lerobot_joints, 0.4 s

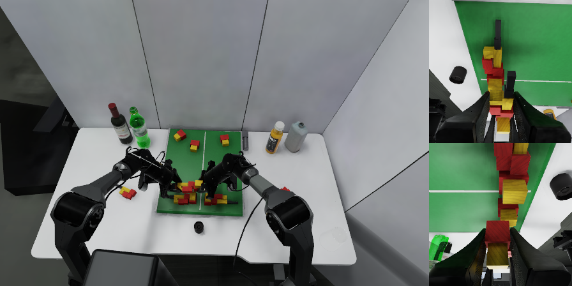R joints 33 115 -83 32 50 102, 335 3 124, 0 51 -86, -100 0 0, 27. L joints -19 104 -71 -35 53 -90, 329 90 129, 1 -49 -87, 100 2 0, 32. Camera -88 -39 1027, 57 0 -82, 4 -100 3
{"right_j1.pos": 32.8, "right_j2.pos": 115.3, "right_j3.pos": -82.9, "right_j4.pos": 32.3, "right_j5.pos": 50.4, "right_j6.pos": 102.0, "right_grip.pos": 28, "left_j1.pos": -19.5, "left_j2.pos": 104.4, "left_j3.pos": -70.7, "left_j4.pos": -34.8, "left_j5.pos": 53.4, "left_j6.pos": -90.1, "left_grip.pos": 32}

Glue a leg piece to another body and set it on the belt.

{"right_j1.pos": 32.9, "right_j2.pos": 126.8, "right_j3.pos": -102.1, "right_j4.pos": 30.4, "right_j5.pos": 56.3, "right_j6.pos": 106.4, "right_grip.pos": 0, "left_j1.pos": -13.4, "left_j2.pos": 112.7, "left_j3.pos": -81.4, "left_j4.pos": -34.3, "left_j5.pos": 58.4, "left_j6.pos": -85.8, "left_grip.pos": 0}
